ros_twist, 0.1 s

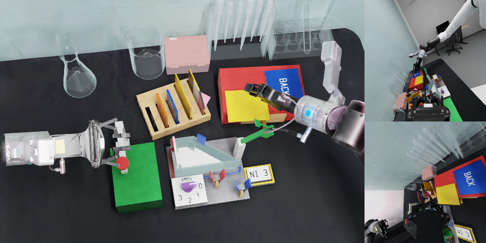R 582 -142 181, 61 59 -52, -6 -62 -78, 16. L 441 134 256, 15 -95 -29, -91 -2 -41, 17. Camera 96 35 1084, 42 -2 -91, -4 -100 0

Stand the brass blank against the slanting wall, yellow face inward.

right_twist: {linear: {x: -0.117, y: -0.110, z: -0.175}, angular: {x: 1.20, y: -0.19, z: -0.43}}
right_gripper: {position: 0.017}
left_twist: {linear: {x: 0.000, y: 0.000, z: 0.000}, angular: {x: 0.00, y: 0.00, z: 0.00}}
left_gripper: {position: 0.018}
